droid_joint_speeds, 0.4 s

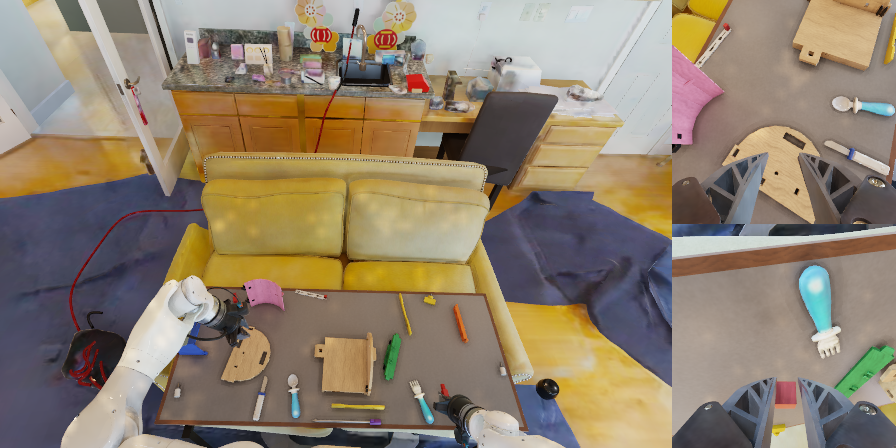R joints -62 20 10 -136 -79 -1 18, 293 -309 289, 55 14 -82, 2 98 18, 16. L joints 15 -9 -15 -92 -27 29 -75, 415 326 407, 15 -39 -91, -93 -37 0, 25. Camera -59 54 1451, 67 1 -74, 5 -100 3

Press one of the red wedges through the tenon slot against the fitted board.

[0.27, -0.37, 0.38, 0.11, 1.12, -0.47, 0.57, 1.00, 0.00, 0.00, 0.00, 0.00, 0.00, 0.00, 0.00, 0.68]
